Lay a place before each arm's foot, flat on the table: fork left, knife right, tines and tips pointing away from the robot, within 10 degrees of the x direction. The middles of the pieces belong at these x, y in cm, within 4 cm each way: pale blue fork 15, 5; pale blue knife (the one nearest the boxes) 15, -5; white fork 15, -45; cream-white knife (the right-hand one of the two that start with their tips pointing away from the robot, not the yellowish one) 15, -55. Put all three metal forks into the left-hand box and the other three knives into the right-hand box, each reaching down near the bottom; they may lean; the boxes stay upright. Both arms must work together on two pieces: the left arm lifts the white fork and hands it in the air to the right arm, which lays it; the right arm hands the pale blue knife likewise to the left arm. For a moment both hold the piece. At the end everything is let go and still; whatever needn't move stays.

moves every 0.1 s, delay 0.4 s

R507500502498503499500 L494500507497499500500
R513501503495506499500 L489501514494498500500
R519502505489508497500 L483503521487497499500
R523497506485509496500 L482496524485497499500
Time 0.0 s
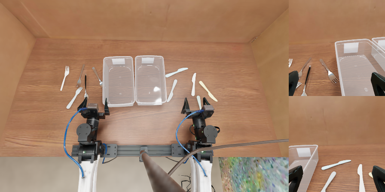C572 R575674302495502600600506505095 L452680301502508600600508497095

R525496506483509495500 L481483527486498499500
R524497506482508494500 L480479529486499500500
R523500506481506494495 L479481530485499500494
R523501507481506495495 L480485531485499501494
R523504507480505495486 L479486532486499501484
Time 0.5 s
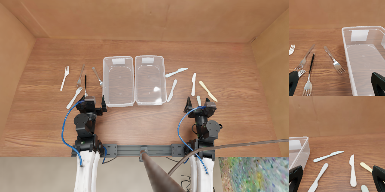C572 R582678304505521598600505494095 L445686308496531595600504503095

R523506506480504495488 L477487532486499501487
R522508506480503496483 L475489532485499501481
R521510506480502496488 L475490534486499501486
R519512506480500497482 L475493534486499501480
R518513505480499497488 L474497532485498501486
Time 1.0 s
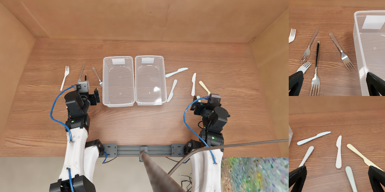C572 R591684305513552585599498486079 L437689318494560580600501507076

R516514505480497498483 L473500531484498501481
R515515505480496498488 L472503531484498501487
R513515505481495499489 L473508530485498501489
R512517504481494499495 L474512528485498501494
R511518504480493500500 L477516524484499501500
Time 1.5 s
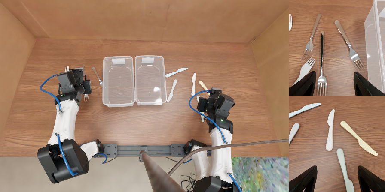C572 R597694306512578562599495488050 L430693328496581558600498509043

R510518504481493501500 L478518522484499501500
R508511505488495499500 L482510517490500502500
R507509504490495499500 L485510515493500502500
R506508503490495500500 L487508512493500502500
R506510504490495501500 L487511512492500501500
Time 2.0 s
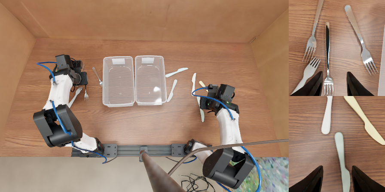C572 R599703306504594535600497497040 L424702335499595531599497512032

R505508503492495500500 L489510510493500501500
R505507503494496500500 L490507510496500501500
R505505503496497499500 L491504509
R504506503497498500500 L492504509499500502500
R504506502497499500500 L492505507
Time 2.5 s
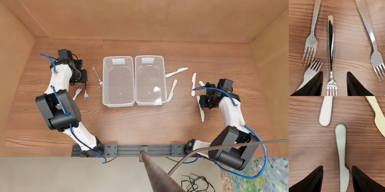C572 R600709306500598520600500503040 L422709337500599517599498513032

R504506503497499500500 L492506507498500501500
R504505503497499500500 L493505507
R504503503 L493502508
R504501503 L494499507
R504499503 L494498507
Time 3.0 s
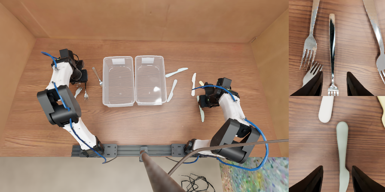C572 R600712306498599515600501506040 L421712338500599513599499514032

R504499503 L494497507
R504499503 L494497507
R504499502 L494497507
R504499502 L493497507
R503499501 L493497507
R503500501 L494497507
R503500501 L494497507
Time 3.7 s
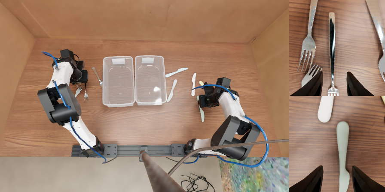C572 R600713307497599514600502507040 L421713338500599512599498514032

R503500501 L494497507
R503500501 L494497507
R503500501 L494497507
R502499501 L494498505
L496500503
L497501501
L497500501
L497500501
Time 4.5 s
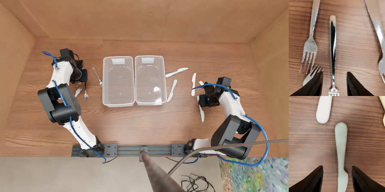C572 R601713307498599514600501507040 L420713340499599513599499514032

L497500501
L498500500
L498500500
L498500500
L498500500
L498500500
L498500500
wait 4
R501510498500499500500 L501511498
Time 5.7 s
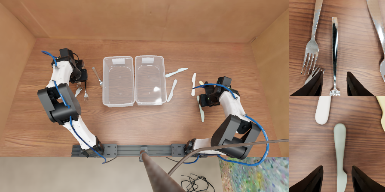C572 R601712307498599514600501507040 L419713340499599513599499514032

R503519497500498500500 L502521495500499500500
R502529495499497500500 L503531492
R498537490497497501500 L505539486495498499500
R495532490497497501500 L505535487495498499500
R495524490497498501500 L505528488496498499500
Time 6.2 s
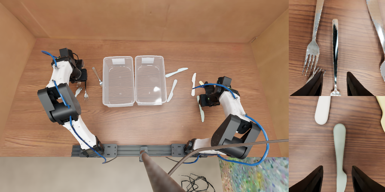C572 R602714309499599516600500507040 L419713342498599516599500513032

R496518492 L505522489497498499500
R497517493 L505520491498498499500
R496518492 L505522490497498498500
R496518491 L506523489496498498500
R496514491 L506518489497498498500
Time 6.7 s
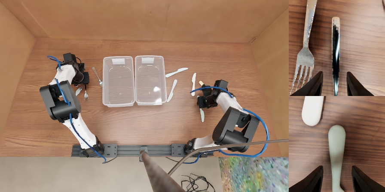C572 R603723308499599515600500510040 L419723340497599515599501514032

R496513491 L506518489497498498500
R495513490498501501460 L506518489496498498468
R495513490498501501460 L506518488496498498468
R497513487496501500484 L506518486495498498491
R496513487496501501484 L507518486495498498492
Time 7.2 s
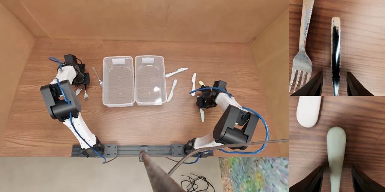C572 R603725309499599515599500510040 L419725341497599515599501514032

R496513487496501501484 L507518486495498498492
R496507487496501501490 L507512486495498498492
R496502487496501501490 L507506486495498498492
R496490487496501501490 L507493487495498498492
R497478489497501500490 L506480489496498498492
R500474495 L505475493
R503472505504501498490 L502471500
R503479507505501498490 L500473505505498501491
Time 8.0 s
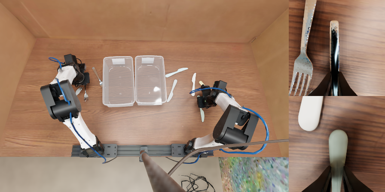C572 R602725308497599514599501511017 L419725340497599514599501514009

R502487504504501498490 L500475507506498502492
R501491502503501499490 L500478506506498501492
R501492502 L500481505505498501492
R501492503503501499490 L501481505505498501492
R501492503503501499490 L500481505505498501492
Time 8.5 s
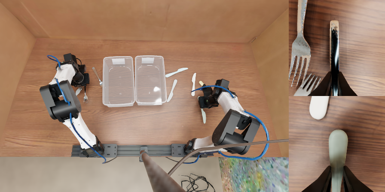C572 R602719306497599512599502510017 L420722337499600508599499514009

R501492503503501499490 L501481505505498501492
R501492503503500499490 L500481505505498501492
R501492503503500499490 L500481505505498501492
R501493503503501499490 L500481505505498501492
R501493503503501499490 L500481505505498501492
R501493503503501499490 L500481505505498501492
R501493502503501499490 L501484505504498501492
R501493502503501499490 L501490503503499500492
R501493502503500499490 L502498501
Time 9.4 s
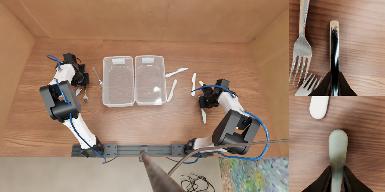C572 R602719306497599511599502510017 L420721337499600509599500514009

R501493502 L502501500
R500493502 L502501498
R500493502 L502501498
R500493502 L502501498
R500493502 L502501498
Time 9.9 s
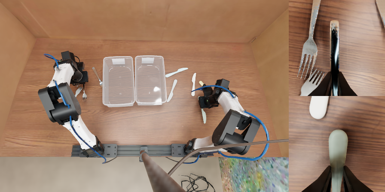C572 R602719306497599511599502510017 L419717339498599513599500515009

R500493502 L502501498
R500494501 L502501498
R500497500 L502501498
L502502498
L502503498
L502503498
R498487499 L502494498
R497474499499501501490 L503486498499500500492
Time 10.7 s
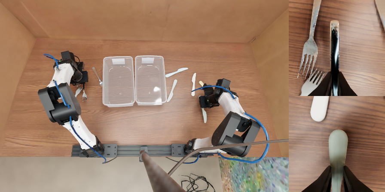C572 R602717307498599514599500510017 L419717339498599513599500515009

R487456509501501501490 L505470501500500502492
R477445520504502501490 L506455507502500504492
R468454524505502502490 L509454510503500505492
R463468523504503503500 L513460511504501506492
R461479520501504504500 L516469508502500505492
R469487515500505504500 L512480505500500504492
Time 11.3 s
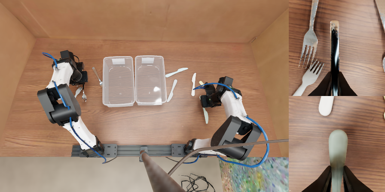C572 R599705306497599510599502511000 L421710336499600509599500516009

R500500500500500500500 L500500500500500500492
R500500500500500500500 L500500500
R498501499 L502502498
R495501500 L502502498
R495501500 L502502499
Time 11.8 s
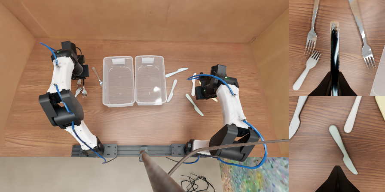C572 R588695312496599514599503511000 L426698338495599511599503514009

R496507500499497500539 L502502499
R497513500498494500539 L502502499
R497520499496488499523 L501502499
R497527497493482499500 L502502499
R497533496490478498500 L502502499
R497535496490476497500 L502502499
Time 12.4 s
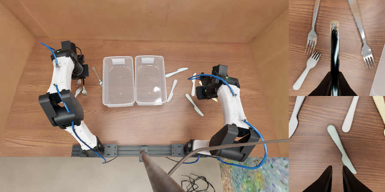C572 R589695312496599514599502512038 L426698338495599511599503515009

R497528496492481497500 L502502499
R496525495493482497500 L502502499
R497524496493484497500 L501502499
R497525495492484498500 L501502499
R497523494493487498500 L501502499
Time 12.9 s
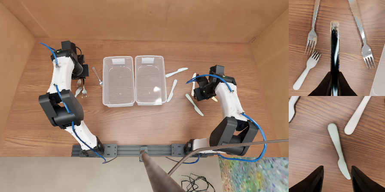C572 R590702312496600508594501533039 L426698338495599511599503515009

R496521495494490499500 L501502499
R496521495495492499500 L501502499
R496522495495494499500 L501502499
R495523494494494499500 L500502499
R495520494494495500500 L501502499
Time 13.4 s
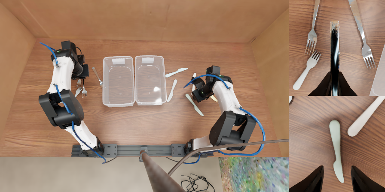C572 R590706312499600504588499547039 L426698338495599511599503515009

R495517494495496500500 L501502499
R496515495496497500500 L501502499
R496514495496498500500 L500502499
R496513495496498500500 L500502499
R495513495496498500500 L500502499
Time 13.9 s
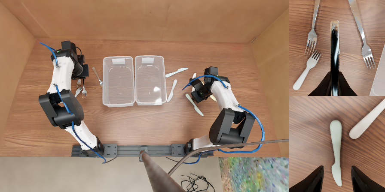C572 R590709312499600503586499551039 L426698338495599511599503515009

R495513495496498500500 L501502499
R495513495496498500500 L501502499
R496513495496498501500
R496513494496498501500
R496511495496499501500
R497508496497499500500
R497508497497499500500
R497508497497499500500
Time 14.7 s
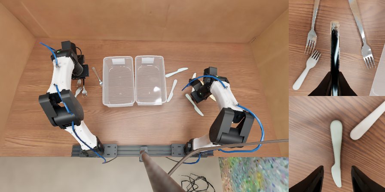C572 R589710312500600502585499552039 L426698338495599511599503515009

R497508497
R497508497
R497508497
R498506497
R499504498
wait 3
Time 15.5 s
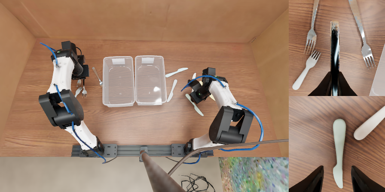C572 R589712311500600499585501553039 L426698338495599511599503515009

R500511500
R500521499
R500530497
R499532496
R499525497
R500517497
R500512499
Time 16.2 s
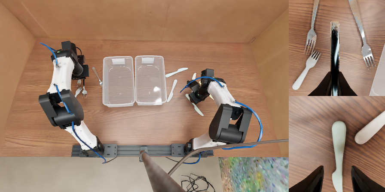C572 R589718312500600500585500553039 L426698338495599511599503515009

R500511499
R500511498
R500515498
R500515498
R500514497
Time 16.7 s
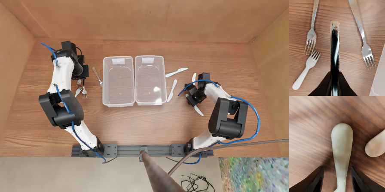C572 R589726311500600499585500553039 L426698338495599511599503515009

R500514497499502501461
R500514497499502501461
R501514496498502500484
R500513495498502501484
R500513495498502501484
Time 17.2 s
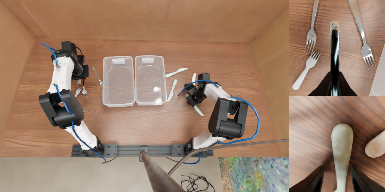C572 R589726312500600501584500554016 L426698338495599511599503515009

R500508495498502501490
R500502495498502501490
R500490495
R501478496
R501473499
R503469510504502499490
R504472515507502499490
R504479513507502499490
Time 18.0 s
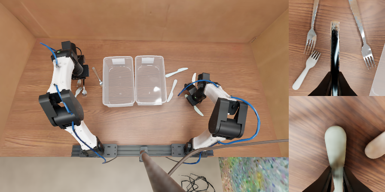C572 R588725309499600496584503554016 L426698338495599511599503515009

R503484510506502499490
R503485509505502499490
R503485509505502499490
R503485509505502499490
R503485509505502499490
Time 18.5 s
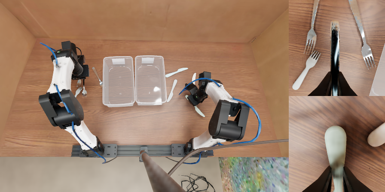C572 R588721309499600495584503554016 L426698338495599511599503515009

R503485509505502499490
R502487509505501500490
R502493505503501500490
R501498501
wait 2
R500486500500502501490 L500493500
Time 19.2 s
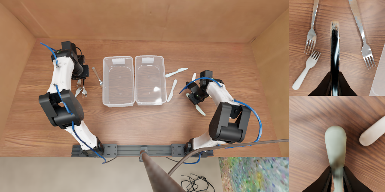C572 R589718311500600500585500553016 L426698338495599511599503515009

R498473501499503501490 L501487500500500501492
R491463508501505501490 L508482504501500502492
R485461514503506502490 L514477510503500504492
R478463514502507503490 L519474513505500505492
R481475511501506503490 L513477512505499504492
R475481513501506503490 L512479511505497505492
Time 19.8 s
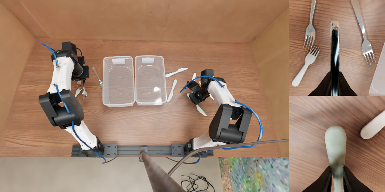C572 R588711310499600496586503551016 L427698335496600507599503514009

R468483513500507504490 L516479511506497506492
R460483516499507505490 L521480511506497506492
R468490513499507505490 L518480510506497505492
R466498513497508505490 L516480510506497505492
R463502513495508505490 L518479511506497506492
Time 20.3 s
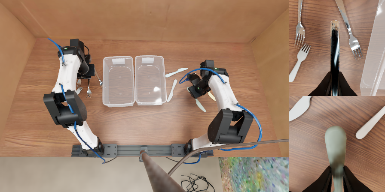C572 R581698315499600498589502546016 L436695336495600506599505511009

R456501516496508505490 L521479511506496506492
R465503512496508505490 L518482512507497505492
R465504512496508505490 L517485511506496505492
R462505513495509505490 L519487511505496505492
R455506516495508505490 L522487512505496506492
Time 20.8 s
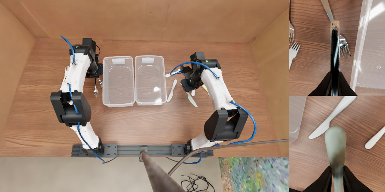C572 R567692321495600500592505539016 L447693337491599505599509510009

R463508511495507504490 L518491512505497505492
R464509511496508504490 L516500511504497505492
R462509512495508504490 L517506511503497505492
R455510515495508504490 L519510510502496505492
R463511511495507504490 L516508510502497505492
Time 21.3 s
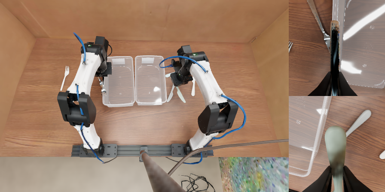C572 R553690327491600500594509532016 L458690338488599508599512510009

R464513510495507504490 L512513511503497505492
R462513512495508504490 L509517513504497505492
R455515514496508504490 L509524511503497505492
R463516509495506503490 L505524504500497505492
R466522508494507503490 L502528501499497506492
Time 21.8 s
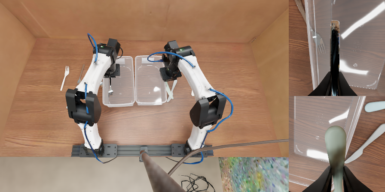C572 R540689333487599500596513524016 L465694338484598507598515510009

R466527510495508503490 L499530503500498506492
R461533511495508504490 L499535503500498506492
R468530507495506503490 L498529501499498506492
R475536505495506503490 L497528500499498505492
R480542506496506504490 L497528502500498505492
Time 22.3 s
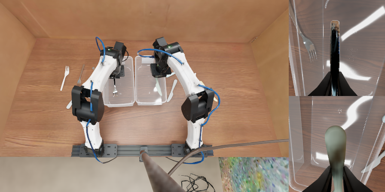C572 R526691338484599500597516516016 L469702340482598510598517511009

R481550504496507503490 L496532502500499505492
R486551494492505501490 L496528500499499505492
R491551489491503500490 L496522500499499504492
R494546490492502500490 L496517502500499504492
R497544491493501500490 L497516502501499504492
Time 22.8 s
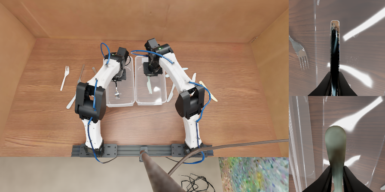C572 R517700344478597505597522508016 L470712341479597510597520512009

R497541490493501500490 L496516501500499504492
R498539490493500500490 L497514500500499503492
R498535490494500499490 L497512501500499503492
R498533490494500499490 L497511501500498503492
R499532490494499499490 L497512502500499503492
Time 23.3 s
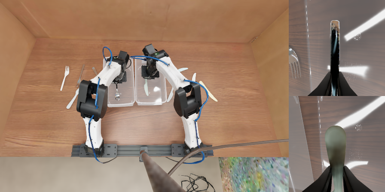C572 R515710344477597504597523504016 L469718340478597509597521511009

R498532490494499499490 L497513502500499503492
R499533490494499499490 L497513501500499503492
R499532490494499499490 L496512501500499503492
R499529489494499499490 L497510501500499503492
R499526490494499499490 L497509501500499503492
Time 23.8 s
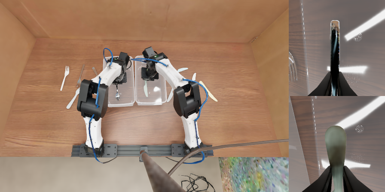C572 R515715344477597504597523503016 L469720340478597509597521511009

R499524490494499499490 L497508501500499503492
R498524490494499499490 L497508501500499503492
R498523490494499499490 L497508501500499503492
R498523490494499499490 L497507501500499503492
R498523491494499499490 L497507501500499503492
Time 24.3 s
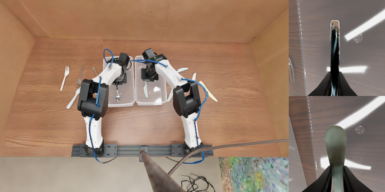C572 R515717344477597504597523503016 L469721340478597509597521511009

R498522491494499499490 L497506501500499503492
R498522491494499499490 L498504501
R498520491495499499490 L498504501
R498520491495499500490 L498504501
R498520491495499500490 L498504501
R498520491495499499490 L498504501
R498520491495499499490 L498504501
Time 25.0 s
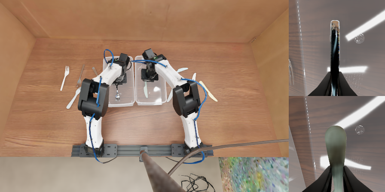C572 R515718344477597503597523503016 L469722340477597509597522511009

R498520491495499499490 L499502500
R498520491495499499490
R498520491495498499490
R498518492495499500490
R499513493497499500490
R499508496
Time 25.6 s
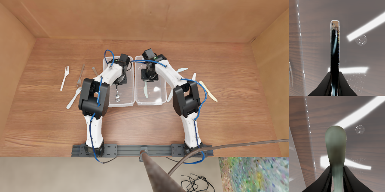C572 R515718344477597503597523503016 L469723340475596509596524512009

R499506496
R499505497
R499505497
R499505497
R499505497
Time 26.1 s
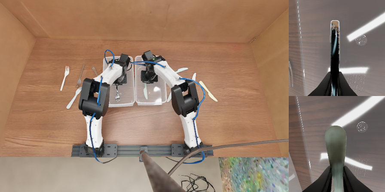C572 R515722342478598500598522502016 L469723340475596509596524512009

R499505497498499500518 L500500500500500500518
R499505497498499500518 L500500500500500500518
R499504497499499501515 L500500500500500500514
R499504497
R499505497
R499504498
R499492498 L500492500
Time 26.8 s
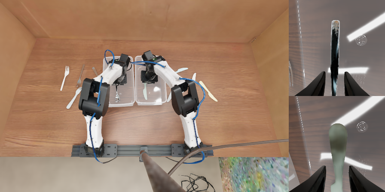C572 R515722342478598500598522502033 L469723340475596509596524512026

R499480498 L500484500
R500458500500497500500 L500468502
R500438505502495500500 L501452506
R511431508505492501500 L503437514506500498500
R524434509507490501500 L504428516509500497500
R535448505507489500500 L503429516510501496500
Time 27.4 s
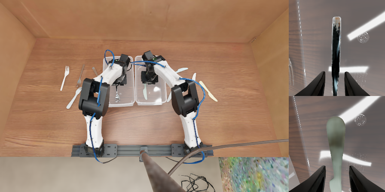C572 R516719340480598495598520501033 L468723337474596504596526511026

R542454509510490501500 L501435515510501495500
R543457508511490501500 L499442512508502495500
R532469503508492500500 L500457509507502496500
R534477498506492498500 L491462511507503495500
R539483496504492497500 L481463511506503494500
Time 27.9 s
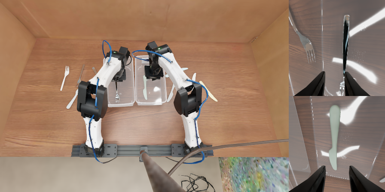C572 R523700340481598493598519509033 L468705339474596504596526511026

R547482495504491497500 L473459512505504493500
R537482499505493497500 L481462510506504494500
R537482498505492497500 L482468511507505494500
R540484496505491497500 L479473510506506494500
R546485494504490497500 L471475511505506493500
